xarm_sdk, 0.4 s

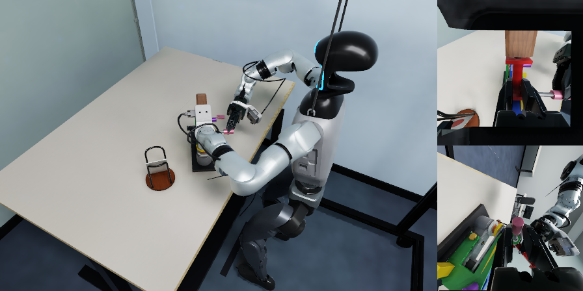R 252 59 141, -16 93 -35, -22 31 93, 16. L 328 106 166, 56 -70 -45, -79 -62 -1, 14. Camera -94 711 843, 35 -59 -73, -86 -52 1
right.set_servo_cartesian([251.6, 59.4, 141.3, 110.5, 9.1, -167.1])
right.set_gripper_position(166)
left.set_servo_cartesian([328.2, 105.6, 166.1, -178.1, -63.4, -53.5])
left.set_gripper_position(144)

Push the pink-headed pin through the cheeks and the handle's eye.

right.set_servo_cartesian([253.9, 63.4, 141.6, 100.5, 5.2, -167.9])
right.set_gripper_position(0)
left.set_servo_cartesian([329.1, 106.6, 164.3, -177.6, -62.8, -53.8])
left.set_gripper_position(0)
